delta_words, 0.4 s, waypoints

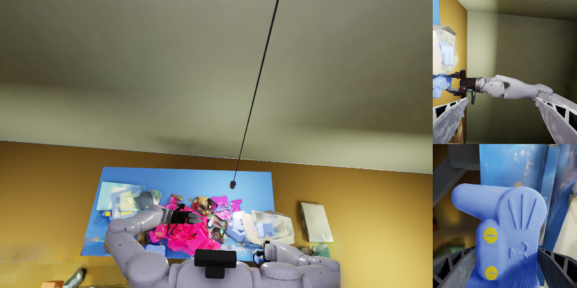R 311 1474 43, 0 100 0, 4 0 100, 57. L -67 1206 199, 100 0 -9, 0 -100 8, 77. Camera 1532, 1 88 48, 100 -1 0

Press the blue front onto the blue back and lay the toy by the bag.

R left 4 down 19 near 3 tipaway 0 close 41 L right 1 ccw 1 open 1
